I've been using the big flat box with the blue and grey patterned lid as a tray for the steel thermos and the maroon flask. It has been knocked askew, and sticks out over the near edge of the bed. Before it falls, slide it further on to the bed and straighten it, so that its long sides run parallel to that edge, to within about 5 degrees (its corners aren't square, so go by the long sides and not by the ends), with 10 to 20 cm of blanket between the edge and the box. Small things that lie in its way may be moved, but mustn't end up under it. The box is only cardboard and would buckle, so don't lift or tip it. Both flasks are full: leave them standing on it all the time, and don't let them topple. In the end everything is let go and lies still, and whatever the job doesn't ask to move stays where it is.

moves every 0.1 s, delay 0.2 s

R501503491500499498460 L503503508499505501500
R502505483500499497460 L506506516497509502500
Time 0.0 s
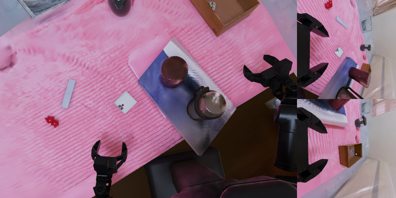C583 R615750325464556575589499545095e627716195 L463755239507558581600498493095e496690118

R503510469499498494460 L510509528495515504500e447507517
R504512461499497492460e528487463 L514512536494520506500e437510528
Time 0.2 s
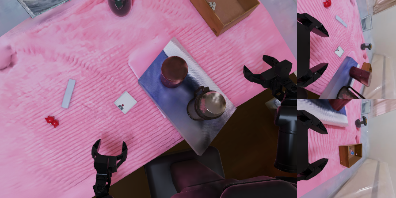C583 R615750323464556574589497545083e628715193 L463756241510559580599499489095e493691119

R504516455498497492460e534482459 L515513539494523507500
R506516452498496490460 L516513541494523506500
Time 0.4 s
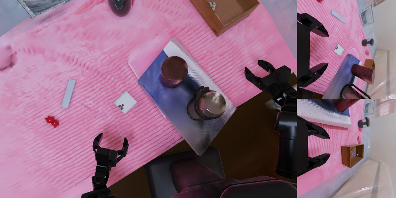C583 R616752316465558574588494546054e630714187 L465759247517563576597501477095e482693124

R503516451498496491464 L515513542494523506500
R505515452498496491478 L515513542494522506500
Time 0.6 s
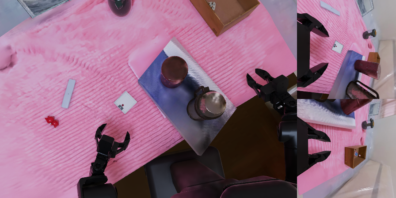C583 R617756305468562572586487549023e637709177 L470763256529569567590504457095e468696135

R505515452498496491492e523472464 L514513541494522506500
R505515452498496491500e526468467 L513513541494523507500
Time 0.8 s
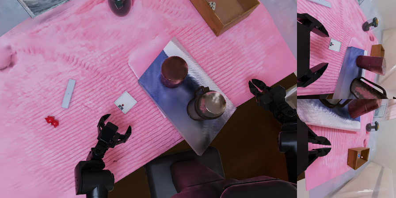C583 R618759295470564571584482551000e640705169 L473766264536573558582506443095e459697147

R501518451497495490500 L512513542494523507500
R499520452498496490500 L513512543493522506500
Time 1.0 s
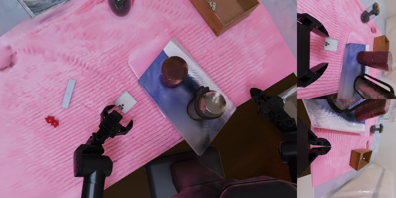C583 R620761286473567570581477553000e643699162 L476769272541577548571506430095e453698160

R493523456498496491500 L513512544494522507500
R489527457497496491500e511480487 L514512544495522507500
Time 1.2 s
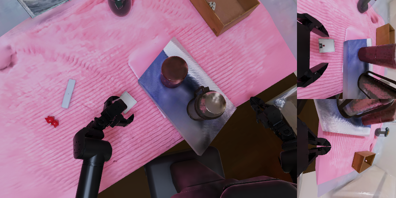C583 R620764279476569568579473555000e645695157 L478771277544581539561505421095e450699171

R482531463497496490500e510488496 L515517539494521506500
R477534466497495489500 L514521536494519505500
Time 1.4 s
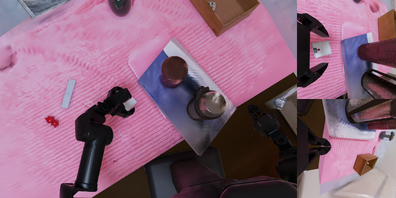C583 R618770269480571567575467558000e647690153 L482775287546585525543503410095e452699189

R472532474498495492500 L516530529497510503500
R472530481498496493500 L518537525
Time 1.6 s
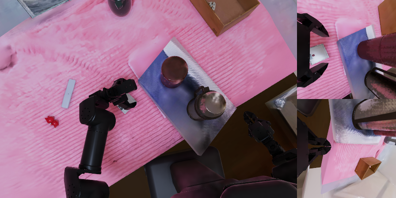C583 R614777262485574565570461561000e647690152 L486780294546588514530500404095e457699202

R479523489499498495500 L514534512
R483516493499499497500e499509509 L509523507
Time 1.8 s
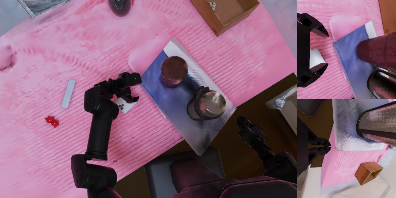C583 R609783258487576564565458563000e646691153 L489787300546588514528501404095e463699211

R493508497e503504507 L502511504
R496502500 L501503501
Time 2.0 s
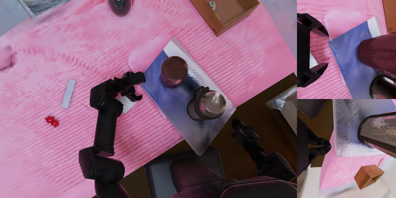C583 R606786257489576563564457563000e645693154 L491792301545588514528500404095e468699216

hold
hold
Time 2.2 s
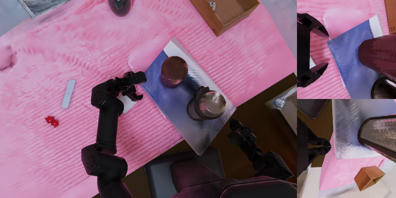C583 R605787257488577563564457564000e645694155 L492793301545588513528500404095e469699217

hold
hold
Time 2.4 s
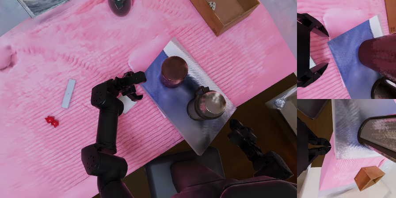C583 R605787257488577563564457564000e645694156 L492793301545588513528500404095e469699217

R498503501 L504502501
R495505504500499500500 L510504500
R493505505 L514505498
R492504505 L514505497
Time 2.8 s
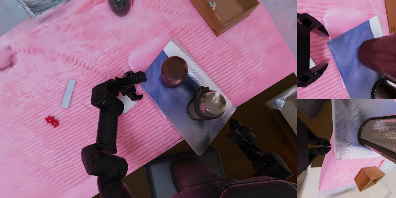C583 R604787257488577563563457564000e645694156 L493793302545588514528500404095e469699217

R493503503e502504507 L511503497
R493502502e503503507 L509502497
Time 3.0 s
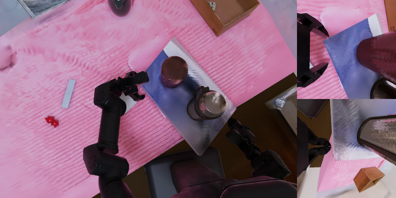C583 R603788258488577563563457565000e645696157 L495794301545588514528501404095e470699217

R495501502 L506502497
R494500502 L505501497
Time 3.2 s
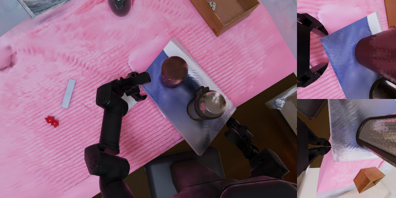C583 R602789259488577563563457564000e645697159 L497794301545588514528501404095e471700216

R493499505500499501500 L507501495
R493499507 L508501494500500500500
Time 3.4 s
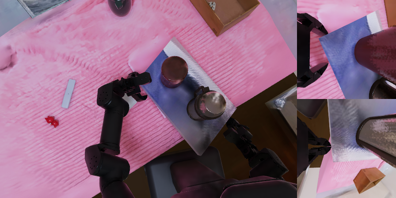C583 R602789259489577563563457564000e645697160 L498794301545588514528501404095e471701216

R495498512501497501500 L510500491499498500500
R498497517501495502500 L512500488499497499500
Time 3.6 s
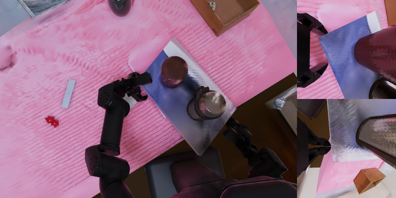C583 R602790260489578562563457565000e645698160 L498794301544589515529501404095e470701214

R502495525502494502500 L515501484500497498500
R505492532503493502500 L518501481500497497500
